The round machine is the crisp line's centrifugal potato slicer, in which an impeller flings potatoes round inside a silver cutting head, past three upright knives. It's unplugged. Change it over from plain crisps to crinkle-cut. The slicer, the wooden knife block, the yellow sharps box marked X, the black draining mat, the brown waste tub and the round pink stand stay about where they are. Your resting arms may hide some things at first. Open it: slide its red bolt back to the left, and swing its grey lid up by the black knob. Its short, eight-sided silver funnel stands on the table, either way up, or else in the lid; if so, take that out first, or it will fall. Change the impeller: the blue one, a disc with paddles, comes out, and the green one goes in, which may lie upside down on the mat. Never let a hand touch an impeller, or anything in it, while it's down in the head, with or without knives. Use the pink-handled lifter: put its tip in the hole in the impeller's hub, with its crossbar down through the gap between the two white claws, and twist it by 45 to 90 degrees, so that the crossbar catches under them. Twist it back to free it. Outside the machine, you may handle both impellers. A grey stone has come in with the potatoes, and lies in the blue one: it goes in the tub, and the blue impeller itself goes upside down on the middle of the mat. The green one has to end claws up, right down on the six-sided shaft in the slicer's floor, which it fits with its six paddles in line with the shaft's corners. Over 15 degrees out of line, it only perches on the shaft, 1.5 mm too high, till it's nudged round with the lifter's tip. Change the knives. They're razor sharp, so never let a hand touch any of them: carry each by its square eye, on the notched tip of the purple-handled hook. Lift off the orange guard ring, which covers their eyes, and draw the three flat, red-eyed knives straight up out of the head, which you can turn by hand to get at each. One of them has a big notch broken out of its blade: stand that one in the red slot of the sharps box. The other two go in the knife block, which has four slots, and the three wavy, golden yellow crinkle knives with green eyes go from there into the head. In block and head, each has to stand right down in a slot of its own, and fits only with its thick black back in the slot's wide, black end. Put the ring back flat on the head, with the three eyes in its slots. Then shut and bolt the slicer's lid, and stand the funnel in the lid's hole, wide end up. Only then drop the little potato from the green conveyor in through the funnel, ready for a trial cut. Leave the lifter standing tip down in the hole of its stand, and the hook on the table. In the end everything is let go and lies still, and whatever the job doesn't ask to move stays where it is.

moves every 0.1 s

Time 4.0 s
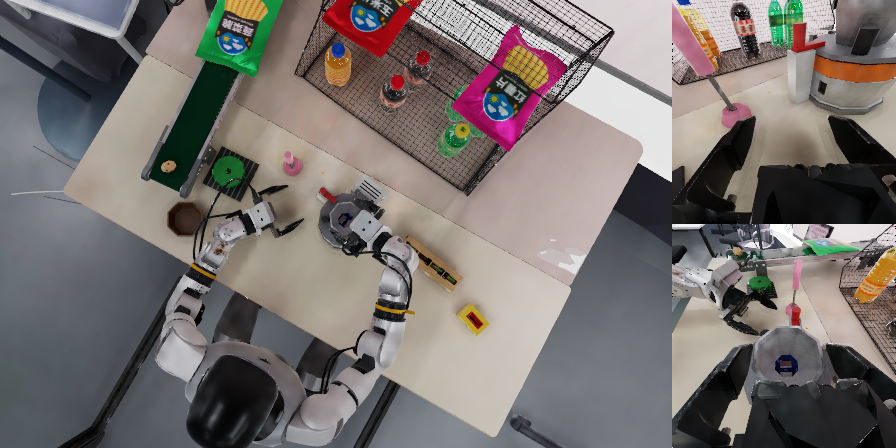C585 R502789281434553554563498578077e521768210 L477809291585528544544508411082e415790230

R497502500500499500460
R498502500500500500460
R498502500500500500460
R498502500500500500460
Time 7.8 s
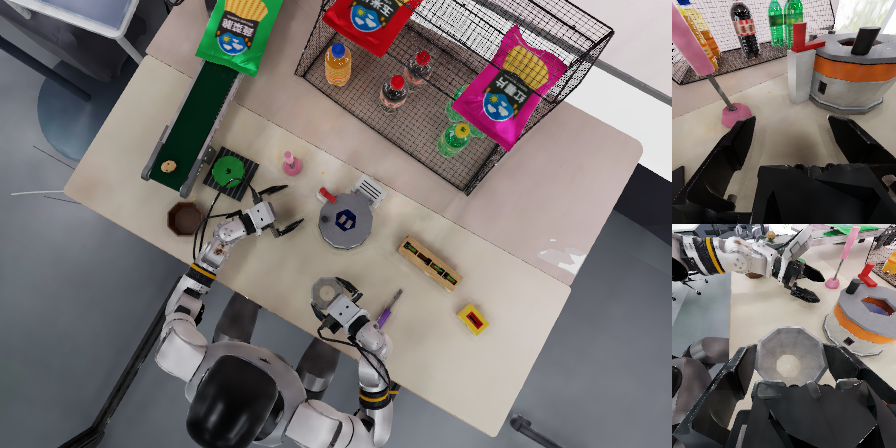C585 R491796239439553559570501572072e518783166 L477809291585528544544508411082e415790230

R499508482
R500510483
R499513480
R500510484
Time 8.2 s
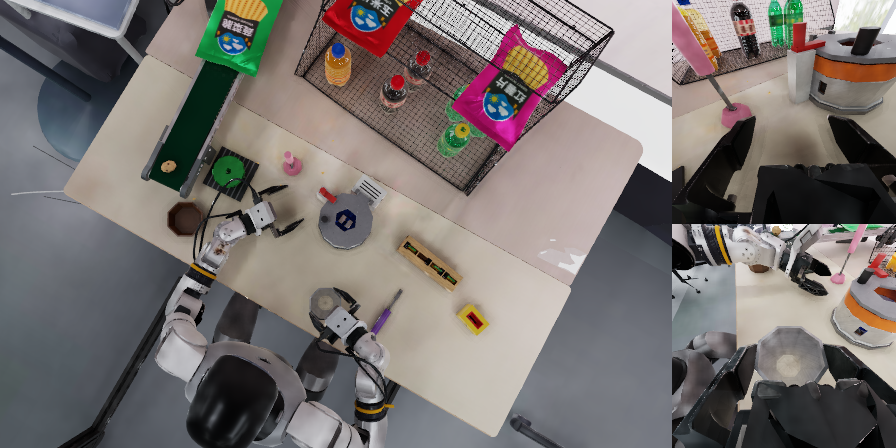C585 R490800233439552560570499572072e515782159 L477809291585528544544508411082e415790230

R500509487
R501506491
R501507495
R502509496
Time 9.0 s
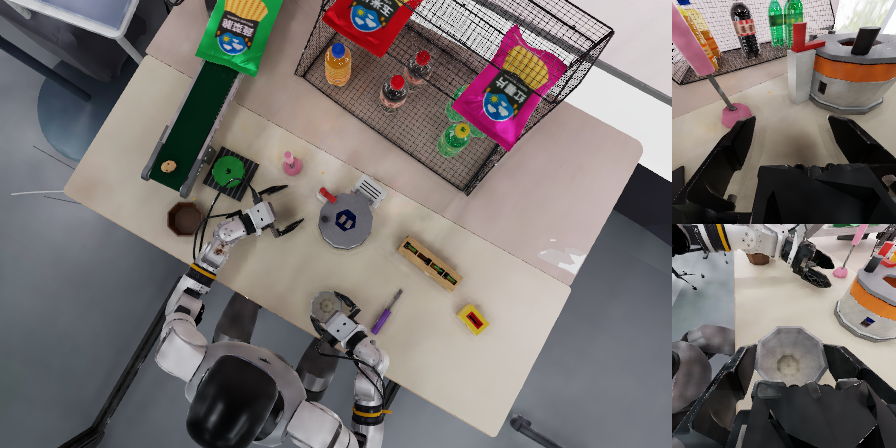C585 R491804231440553561570497572072e513782156 L477809291585528544544508411082e415790230

R499508496
R499505496
R499504496
R499503496
R499503495
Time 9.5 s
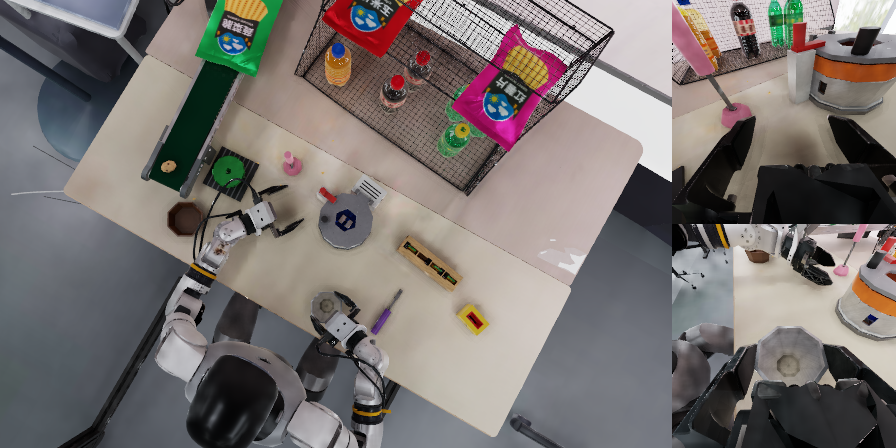C585 R491805231440553560570497571072e512782156 L477809291585528544544508411082e415790230

R499503495
R500502497
hold
hold
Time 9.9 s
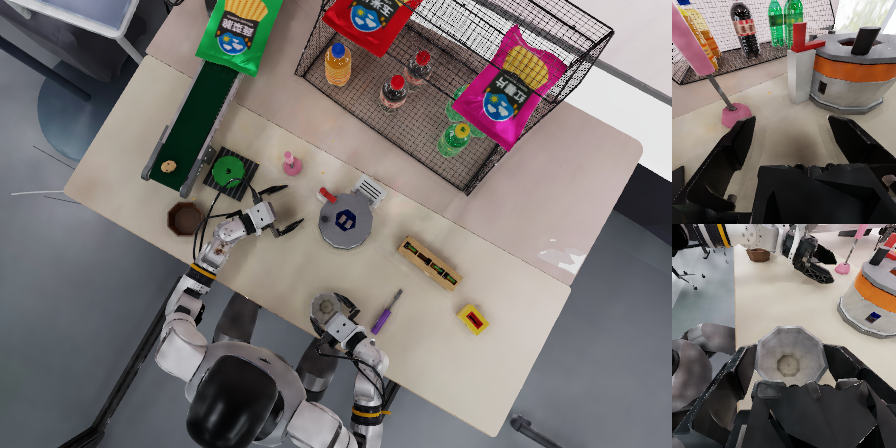C585 R491806231440553560570498571072e512782155 L477809291585528544544508411082e415790230

hold
R500500499500501500514 L506491501498497501488
R500500499500501500510 L512482501496494501488
R505495495500501500509 L525465502493490503465
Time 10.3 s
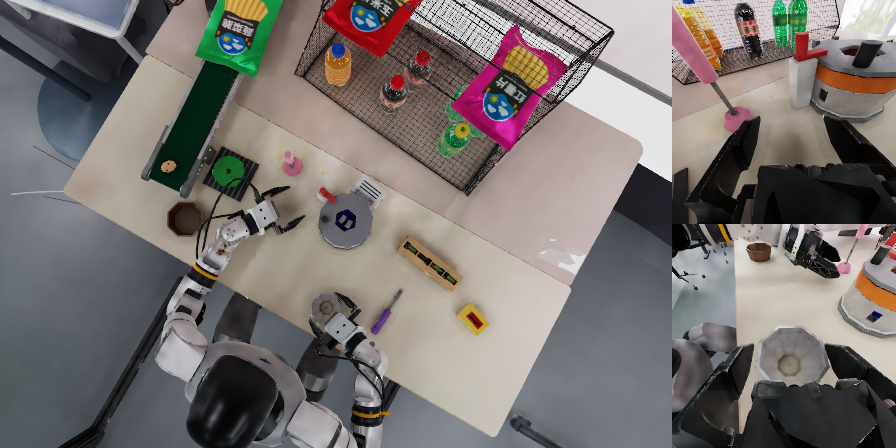C585 R491806230440553560570498571080e512781155 L479806292582531548549506413065e417790231

R510490491 L534452503491486504471
R511480489 L530457501491487504471
R509472491 L521472498491490505486
R506479495 L508490498494495504493
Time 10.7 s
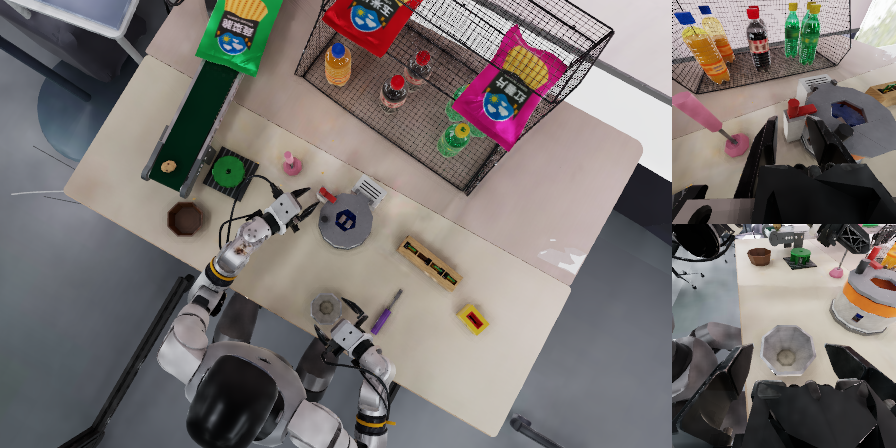C585 R494799227441553561570497571080e513779152 L489791293574538556560501420031e427788236

R502490497 L503497499496498502500
R500498498
hold
L502498499
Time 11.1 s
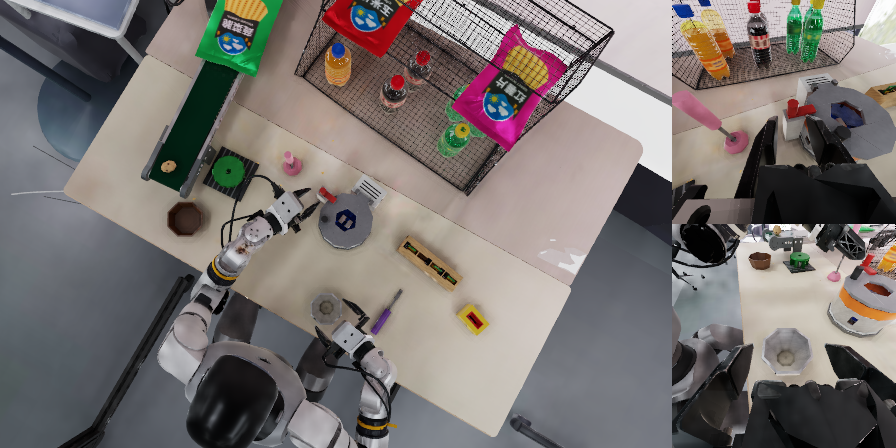C585 R495798227441553561571497571080e514778152 L489792293573540556561500421031e429788237

L502498499
L502498499
L502498500
hold
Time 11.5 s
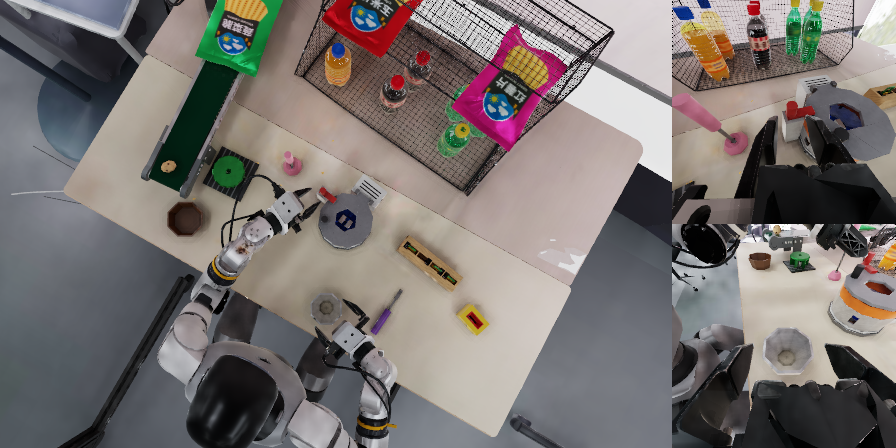C585 R495798227441553561571498571080e514778152 L489791293573540556561500421031e429788238

hold
hold
hold
L505504504
L511507509
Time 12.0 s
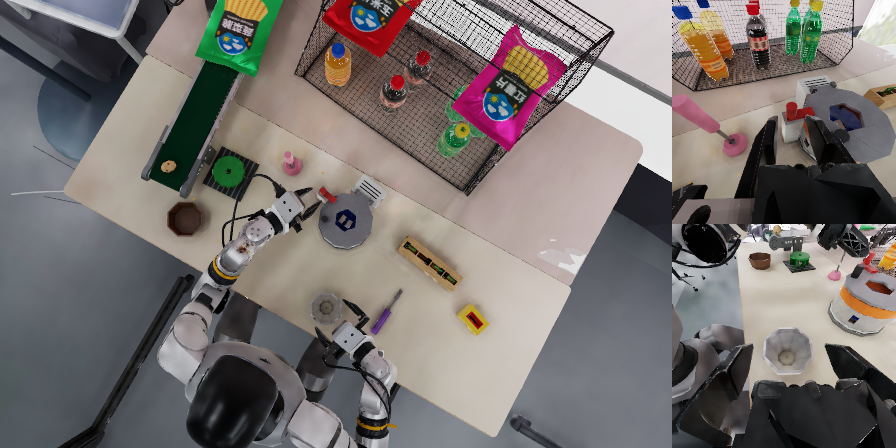C585 R495798226441553561571498571080e514778152 L490791294573540555561499420031e430788238

L514509514
L514510515
L508507511
L504504505
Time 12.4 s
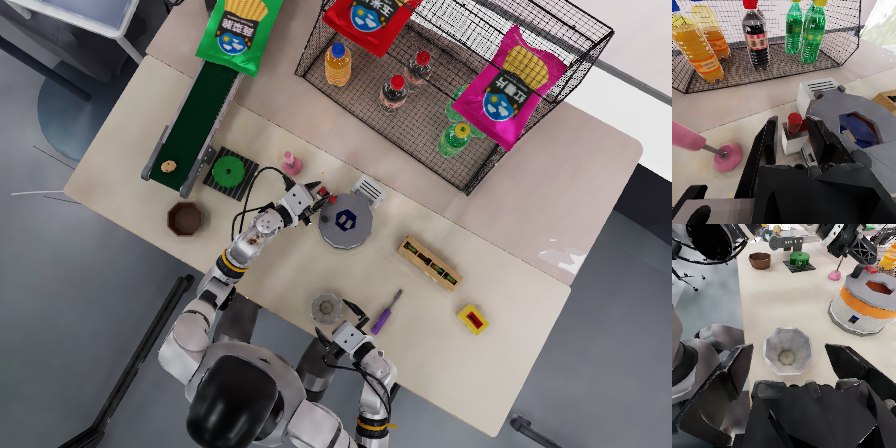C585 R495798226441553561571498571080e514778152 L495794297573540555561499420031e433786240

L500500502
L496499504
L492499507
L493499507
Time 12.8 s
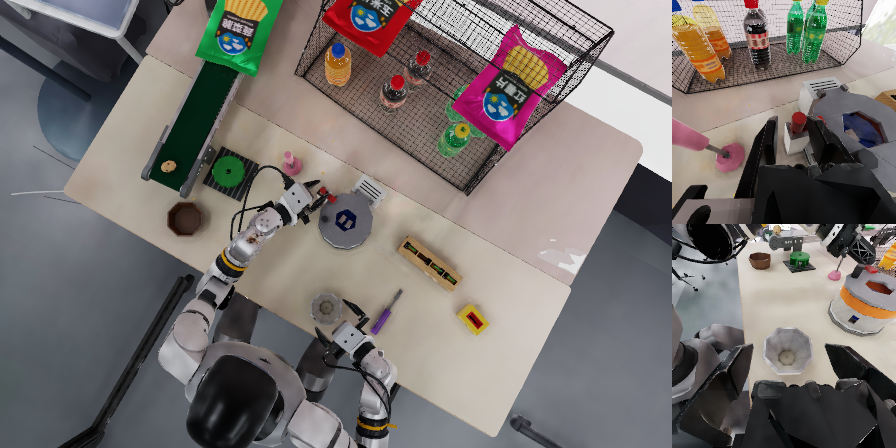C585 R495798226441553561571498571080e514778152 L494794298573540555560499420031e432786240

L492499508
L491499508
L490499508
L490499509
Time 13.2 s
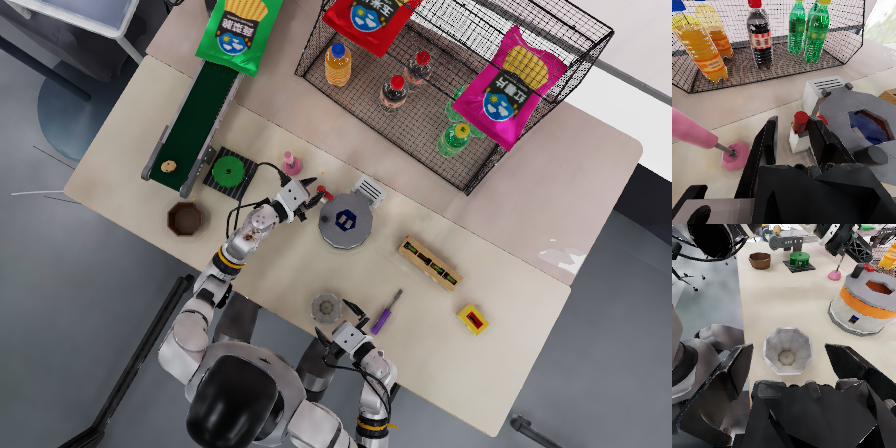C585 R495798226441553561571498571080e514778152 L492795300574540554560499420031e431785241

L490499509
L490499509
L491498508
L493498506
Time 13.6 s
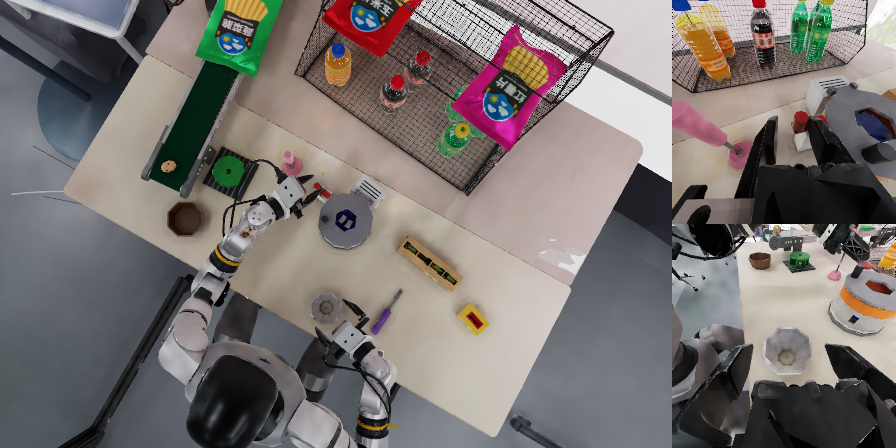C585 R495798226441553561571498571080e514778152 L490795301574540554560499420031e430785242

L495499505
L496499504
L496498504
L496498504
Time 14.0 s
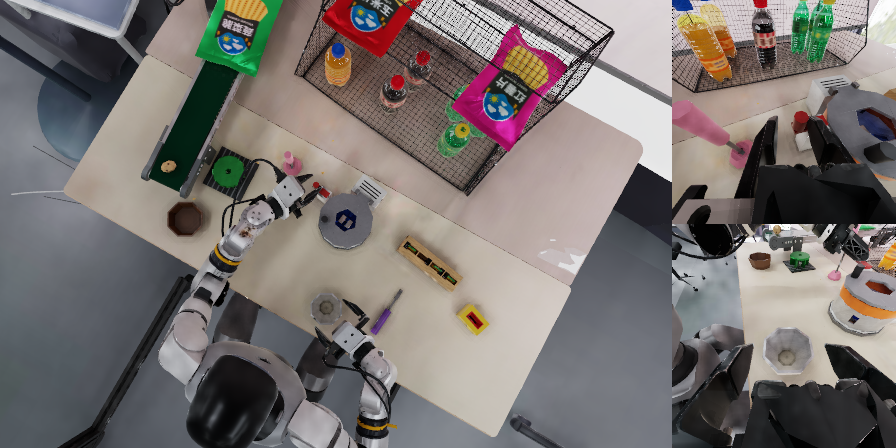C585 R495798226441553561571498571080e514778152 L490795302573540555560499420031e430785242

L497499503
L498499502
L499499502
L499499502
L499499502
L499499502
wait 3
L499498498
L499497494
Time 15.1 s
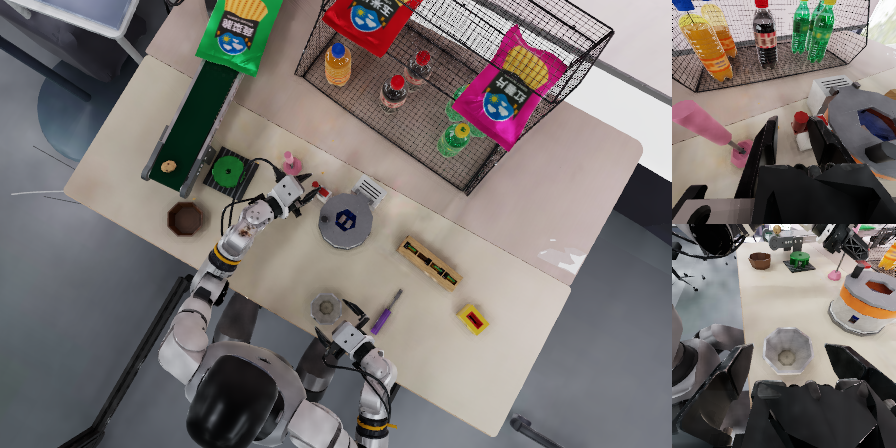C585 R495798226441553561571498571080e514778152 L489794302573540555560499420031e429785242

L491492486
L483489478500501500500
L489493472500512498500
L499498468501523495500
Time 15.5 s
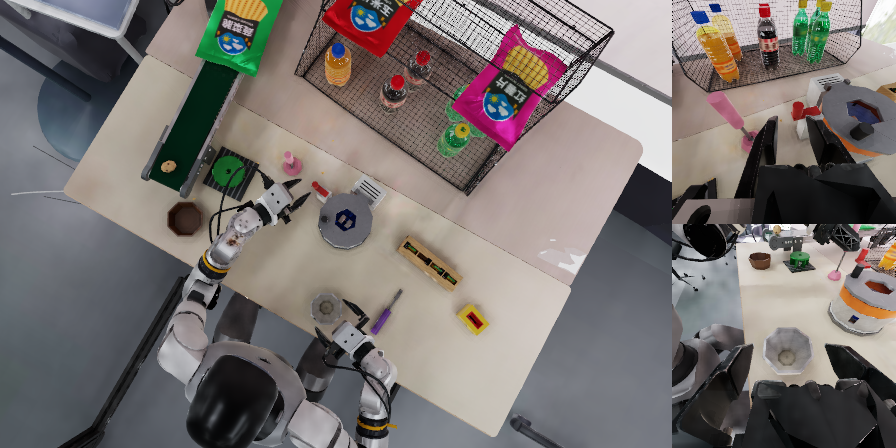C585 R495798226441553561571498571080e514778152 L483791297575538554557502418031e424786240

L510503465501532493500
L515505463501536491500
L515508464500537491500
L513508464500537491500
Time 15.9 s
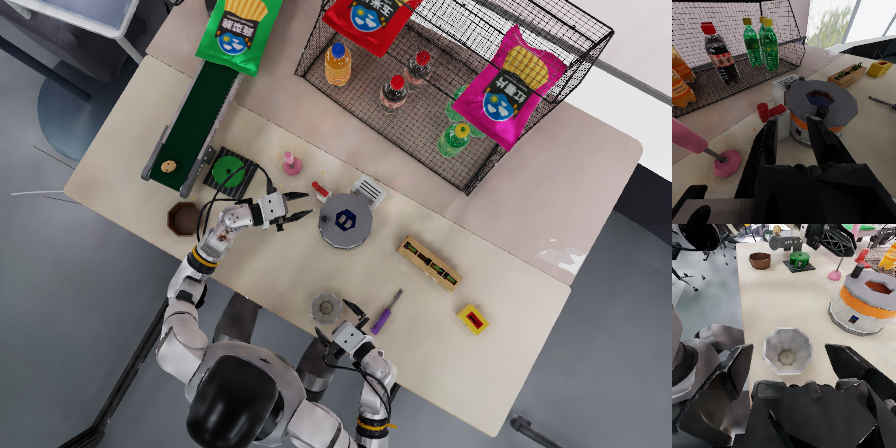C585 R495798226441553561571498571080e514778152 L487791287593529521522501402031e417785240

L510508469499530493500
L507506475499523495500
L504505484498513497500
L502503490498507499500
